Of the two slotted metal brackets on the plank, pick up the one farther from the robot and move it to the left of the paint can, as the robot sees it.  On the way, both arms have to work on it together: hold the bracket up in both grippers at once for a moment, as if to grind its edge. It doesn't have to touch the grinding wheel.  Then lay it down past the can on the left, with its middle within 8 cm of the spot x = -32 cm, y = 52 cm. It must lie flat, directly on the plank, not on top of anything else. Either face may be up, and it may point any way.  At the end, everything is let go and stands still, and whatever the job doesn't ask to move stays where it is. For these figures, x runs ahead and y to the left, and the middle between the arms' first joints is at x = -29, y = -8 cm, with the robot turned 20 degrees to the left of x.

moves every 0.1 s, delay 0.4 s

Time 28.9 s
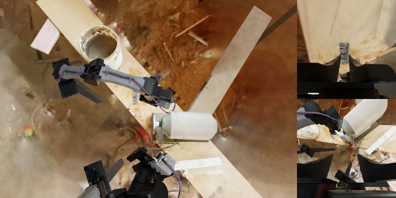C579 R507680233536565567575523438087 L500753301502600499464500407027

L499507502
L498507502
L498507502
L498507502
L498507502
L498507502
L501496501500500499490
L503486501500500497490
L505474500499500494490
L507462500498500491490
R496499511503495499500 L506453500495500489490
R492498522506491498500 L506445501492500486490
R485499534509486498500 L502433504486501482490
R478503541511482500500 L497425508482502479490
R479506530508486502500 L495435509484503484490
R477504530509485502500 L491438508484505483490
R477502534510484501500 L488445506484508482490
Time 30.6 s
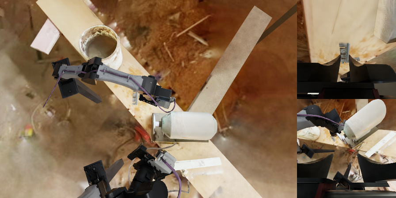C579 R508678239535559573581521445087 L501749301509599496464499407027

R478503528508486502500 L485453503486508486490
R476505529508485503500 L486445503486509483490
R478505534509484502500 L486443502485510480490
R479508528507486503500 L485449501487510483490
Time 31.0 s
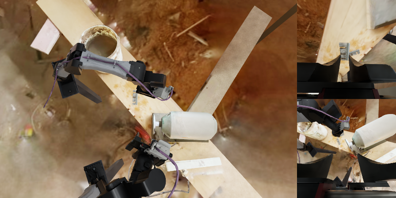C579 R505677251525549584589522461087 L499736305524595483463492407027

R479511529506485505500 L485445500486511481490
R479510533507483504500 L483445499486512479490
R481511528505486504500 L483452498488510483490
R478512529505485504500 L482448498487511481490
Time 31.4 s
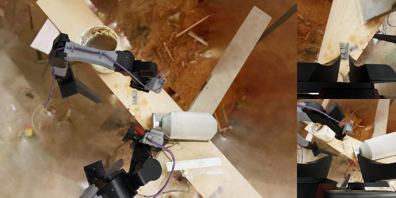C579 R500675261513538591595522477087 L495727308535589471458488410027

R478510532507483503500 L482446498486512478490
R480511526505486503500 L482453498488511482490
R479515527504485505500 L480449499488512480490
R478512531506483503500 L478449498487513478490
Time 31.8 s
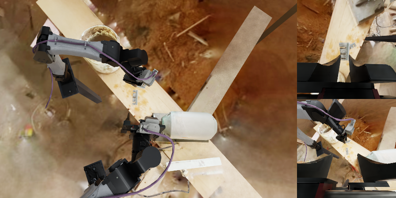C579 R497674271501529596598521493087 L492719310546580460451485414027

R480512525504486504500 L480455498489511481490
R479514526504485504500 L478451498489513479490
R478510530507483502500 L476450499488514477490
R480512524504486503500 L478456499490512481490
